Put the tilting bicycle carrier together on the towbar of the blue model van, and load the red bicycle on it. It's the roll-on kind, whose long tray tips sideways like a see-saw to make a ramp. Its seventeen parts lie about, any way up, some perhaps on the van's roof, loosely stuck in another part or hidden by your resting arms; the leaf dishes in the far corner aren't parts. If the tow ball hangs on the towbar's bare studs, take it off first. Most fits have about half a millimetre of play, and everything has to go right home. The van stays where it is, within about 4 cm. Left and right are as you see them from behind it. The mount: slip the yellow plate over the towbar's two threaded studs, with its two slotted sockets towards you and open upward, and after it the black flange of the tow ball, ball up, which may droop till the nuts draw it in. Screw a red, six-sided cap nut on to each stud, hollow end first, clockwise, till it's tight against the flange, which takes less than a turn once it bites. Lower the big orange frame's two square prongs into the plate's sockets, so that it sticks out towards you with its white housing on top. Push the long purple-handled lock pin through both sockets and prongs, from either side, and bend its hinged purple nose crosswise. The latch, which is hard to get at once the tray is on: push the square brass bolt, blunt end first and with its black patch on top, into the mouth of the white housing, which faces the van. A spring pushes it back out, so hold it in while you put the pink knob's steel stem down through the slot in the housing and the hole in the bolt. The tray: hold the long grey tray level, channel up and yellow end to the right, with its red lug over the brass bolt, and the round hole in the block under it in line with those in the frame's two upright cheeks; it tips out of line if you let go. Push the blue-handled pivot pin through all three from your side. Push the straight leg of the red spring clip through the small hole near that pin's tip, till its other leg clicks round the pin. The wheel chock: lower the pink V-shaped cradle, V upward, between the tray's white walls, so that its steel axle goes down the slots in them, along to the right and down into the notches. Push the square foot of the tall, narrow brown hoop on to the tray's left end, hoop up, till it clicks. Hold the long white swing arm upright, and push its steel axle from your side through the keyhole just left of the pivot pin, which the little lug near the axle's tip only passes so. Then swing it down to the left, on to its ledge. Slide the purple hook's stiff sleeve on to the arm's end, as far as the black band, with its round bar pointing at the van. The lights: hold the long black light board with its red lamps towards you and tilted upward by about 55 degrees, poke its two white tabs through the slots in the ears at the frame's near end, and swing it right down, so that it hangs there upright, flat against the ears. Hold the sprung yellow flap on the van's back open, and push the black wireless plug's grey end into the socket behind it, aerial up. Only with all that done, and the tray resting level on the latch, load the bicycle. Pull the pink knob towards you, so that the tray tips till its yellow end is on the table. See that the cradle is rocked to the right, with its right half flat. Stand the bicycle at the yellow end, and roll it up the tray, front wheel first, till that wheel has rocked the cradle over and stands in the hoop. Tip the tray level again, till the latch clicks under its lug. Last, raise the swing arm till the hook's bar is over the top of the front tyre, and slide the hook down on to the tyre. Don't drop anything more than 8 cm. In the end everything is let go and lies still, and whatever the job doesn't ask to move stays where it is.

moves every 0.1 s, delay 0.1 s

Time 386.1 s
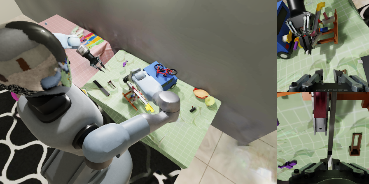C557 R470757451456571554422499437008e536663334 L439740454567566468432540439021e339639423

R497512500
R497512500
R497513499 Le498505499
R497509498 Le498506498
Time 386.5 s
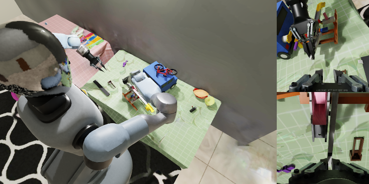C557 R469761452455571555422499438008e534668335 L440740454567566467431540439021e339639423

R498508498
R498508498e497511497
R497509498500499501500e497512496
R498508498
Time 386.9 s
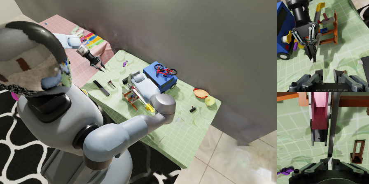C557 R469763452455571555422499437008e533670335 L440740454567566467432540439021e338640423

R499507498
R498508498
R498506497
R498504497
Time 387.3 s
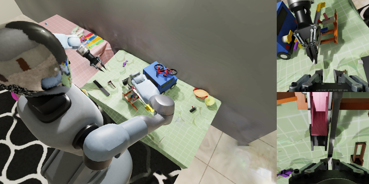C557 R469765452455570555422499437008e532672335 L440740454567566467432540439021e338640423

R499502497
R499502497
R499502497
R499502497
R499502497
R499502498
R499502498
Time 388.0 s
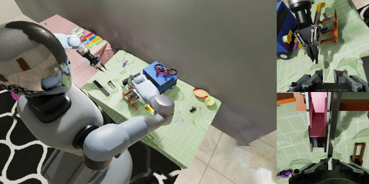C557 R469765452454570554422498437008e532672335 L439740454567566467431540439021e338640423

hold
hold
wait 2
R500500500500500500514
R500500500500500500508
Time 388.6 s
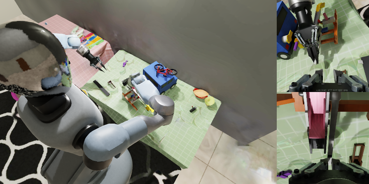C557 R469766452455571554422498437010e532672335 L439740454567566467431540439021e338640423

hold
R497497502
R498497502
R498498502
R498498502
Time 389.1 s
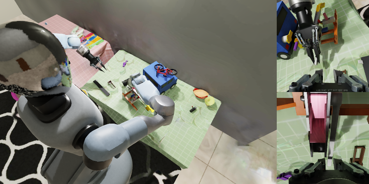C557 R469766451455571554422498437016e532672335 L439740454567566467431540439021e338640423

hold
hold
hold
R504493495500500500529
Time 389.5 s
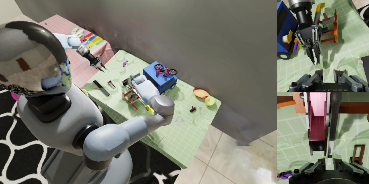C557 R469766452455571554422498437016e533671334 L439740454567566467431540439021e338640423

R508487491500500500529
R510483489501500500520
R507483489501500500505
R488489487499499500500
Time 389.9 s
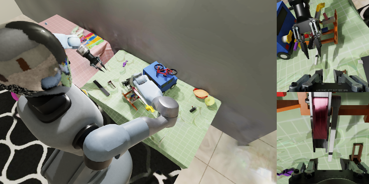C557 R473761448455570555422498438044e536669331 L439740454567566467431540439021e338640423

R471493487499498499500
R464494487499496499500
R476497491
R484503495e495510500
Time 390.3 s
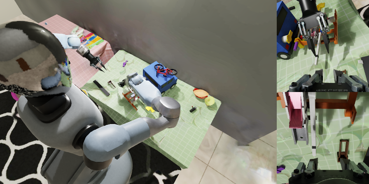C557 R463758444454572553424499435044e536669330 L439740454567566467431540439021e338640423

R485508496499499499500e493512500
R482508495
R486505498
R491505498499499499500
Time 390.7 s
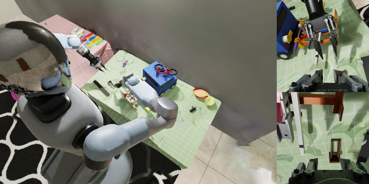C557 R458761443454572552424498435044e534672331 L439740454567566467431540439021e338640423

R492505498
R494504498
R496505498
R495505498
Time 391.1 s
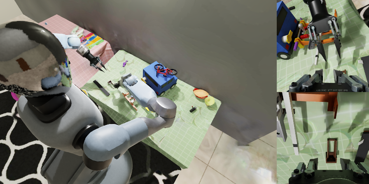C557 R455762443454573551425498434044e533673332 L439740454567566467431540439021e338640423

R494505498
R496505497
R498504498
R499503498
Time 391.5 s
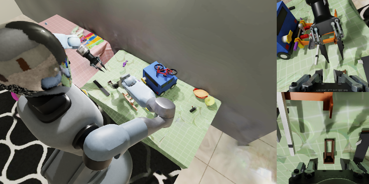C557 R453763442454573551425498434044e532674333 L439740454567566467431540439021e338640423

R499502498
R500502498
R500502499
R500502499
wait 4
R500512499500500499500
R500522498501500498500
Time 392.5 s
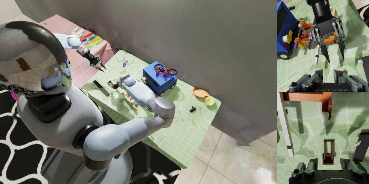C557 R453766442455573551425500434044e531675333 L439740454567566467431540439021e338640423

R500519497
R500515500
R500513503
R500511500
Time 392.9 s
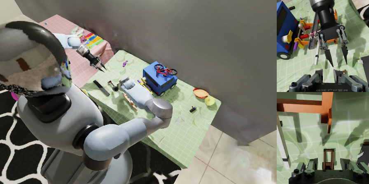C557 R452772442456573551425501434044e529678333 L439740454567566467431540439021e338640423

R499508502e495510498
R497505505e493511499
R496504505
R499502504
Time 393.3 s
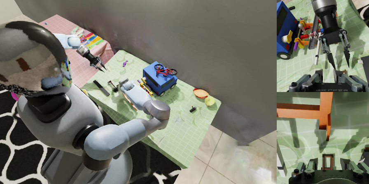C557 R451775442456574551425500434044e527681333 L439740454567566467431540439021e338640423

R499502503
R498503504
R497504504
R498504504
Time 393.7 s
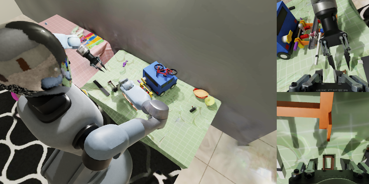C557 R450776444456574551425501434044e525682334 L439740454567566467431540439021e338640423

R499503503e495508498
Re497507496
hold
hold
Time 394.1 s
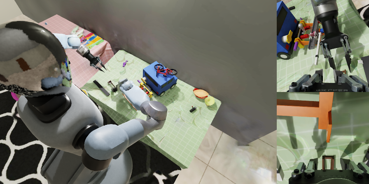C557 R450777444456574551425501434044e524684334 L439740454567566467431540439021e338640423

hold
hold
R501499500500500500460
R500500500500500500460
R500500500500500500468
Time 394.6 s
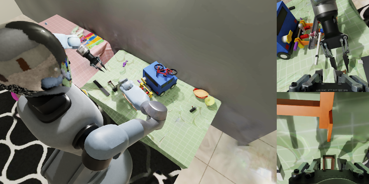C557 R450777444456574551425500434023e524684334 L439740454567566467431540439021e338640423

R500499500500500500478
R500500500500500500478
R500500500500500500478
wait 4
R500490500 L500500500500500500529
R500480500 L501500500500500500529
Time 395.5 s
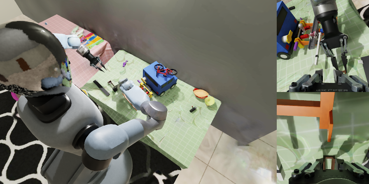C557 R450777444456574551425500434023e525684333 L439740454567566467431540439029e338640423

R500479501497505505490 L501500500500500500520
R500484499493510510490 L500499500500500500506
R501490497492512511490
R501490497492512511490
